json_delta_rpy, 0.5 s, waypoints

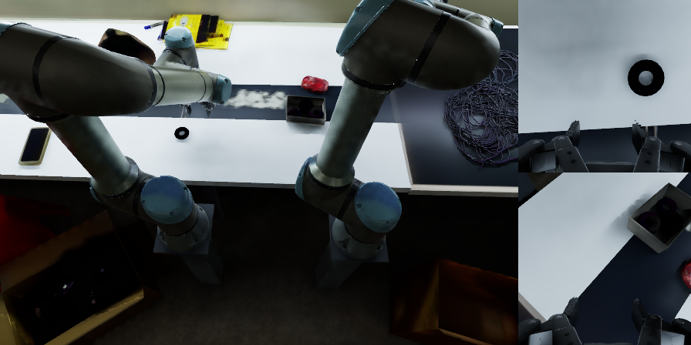R 474 -350 132, -22 26 -94, 76 65 0, 63. L 409 261 56, 0 0 -100, 7 100 0, 63. Camera -347 -1 976, 49 4 -87, 5 -100 -2

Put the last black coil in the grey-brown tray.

{"left": {"position": {"x": -50.3, "y": 61.0, "z": -10.6}, "rotation": {"roll": -0.1, "pitch": -0.2, "yaw": 0.0}}}
